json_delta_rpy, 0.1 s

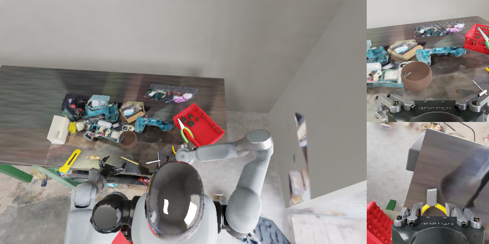R 387 -7 40, 33 8 -94, -22 97 0, 43. L 306 343 170, 80 -19 -56, -25 -97 -2, 102. Camera -96 -12 1297, 51 1 -86, 6 -100 3

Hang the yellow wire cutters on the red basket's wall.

{"right": {"position": {"x": 0.2, "y": -0.5, "z": -1.7}, "rotation": {"roll": -0.1, "pitch": 0.1, "yaw": -0.1}}}
